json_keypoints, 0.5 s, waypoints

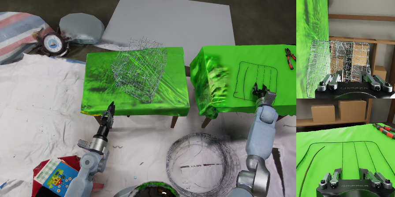R 712 -641 33, 84 -26 -47, -30 -95 0, 42. L 506 188 196, 97 -24 -10, 12 4 99, 36. Camera 64 11 1231, 42 1 -91, 0 -100 0
{"right": {"points": [611.3, -609.2, 89.8, 721.4, -611.4, 33.0, 703.0, -670.4, 33.3]}, "left": {"points": [389.8, 216.2, 208.2, 508.9, 188.7, 223.3, 502.3, 186.3, 168.1]}}

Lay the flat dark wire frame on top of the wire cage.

{"right": {"points": [605.1, -542.4, 247.6, 711.6, -541.4, 191.3, 710.1, -561.3, 191.6]}, "left": {"points": [389.8, 216.2, 207.9, 509.0, 188.8, 223.3, 502.3, 186.3, 167.6]}}
